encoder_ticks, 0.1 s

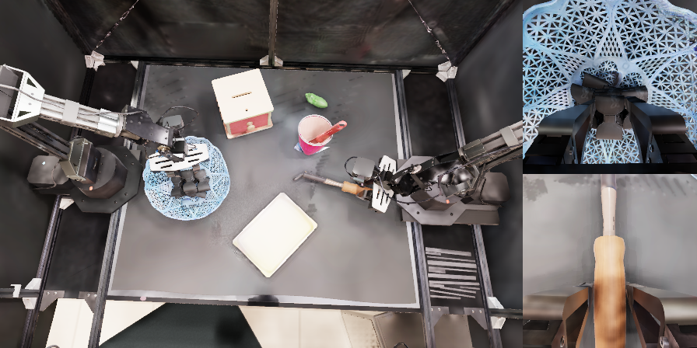R joints 18 -24 76 -38 22 67, -7 -270 21, 11 41 -91, 96 -27 0, 29. L joints 2 -10 49 1 49 -105, 17 230 54, -1 0 -100, 26 -97 0, 32. Camera -298 9 964, 33 1 -94, 4 -100 0
2249,1775,2908,1612,2299,2809,29,2075,1936,2610,2058,2608,850,32

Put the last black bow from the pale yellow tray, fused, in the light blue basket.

2249,1776,2908,1611,2298,2810,0,2075,1936,2610,2058,2608,850,16
